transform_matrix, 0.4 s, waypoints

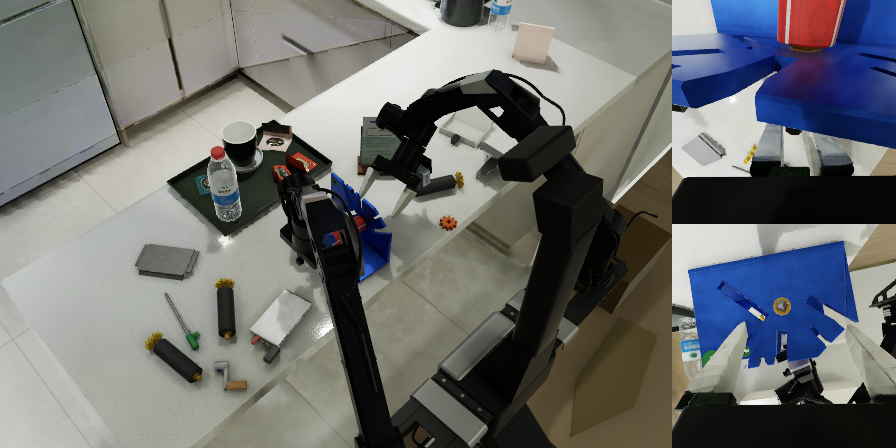R 405 -83 109, -7 74 -67, -99 5 16, 98. L 427 122 75, 22 -11 -97, -98 -5 -22, 21. Camera -235 649 1148, 48 -45 -75, -69 -73 0
right matrix: -0.151 -0.986 -0.068 0.405 -0.676 0.053 0.735 -0.083 -0.722 0.158 -0.674 0.109; gripper: 0.098
left matrix: 0.022 -0.975 0.220 0.427 -0.993 -0.046 -0.105 0.122 0.113 -0.217 -0.970 0.075; gripper: 0.021

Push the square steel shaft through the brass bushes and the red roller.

right matrix: -0.151 -0.986 -0.068 0.406 -0.675 0.053 0.735 -0.083 -0.722 0.157 -0.674 0.109; gripper: 0.099
left matrix: 0.010 -0.975 0.221 0.425 -0.995 -0.032 -0.097 0.123 0.101 -0.219 -0.970 0.075; gripper: 0.033
